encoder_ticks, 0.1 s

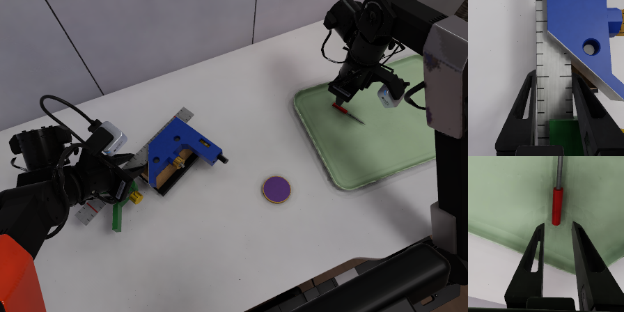R joints 3 130 -116 73 0 156, 392 -310 44, 0 -1 -100, -44 90 -1, 23. L joints -11 112 -74 16 -35 42, 408 162 81, 34 -64 -69, -88 -47 0, 30. Camera 91 90 687, 38 -17 -91, -40 -92 0
2078,3527,731,2884,2048,3827,23,1926,3317,1208,2233,1653,2527,30

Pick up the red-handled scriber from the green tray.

2070,3507,806,2820,2060,3821,23,1926,3317,1208,2233,1653,2527,0
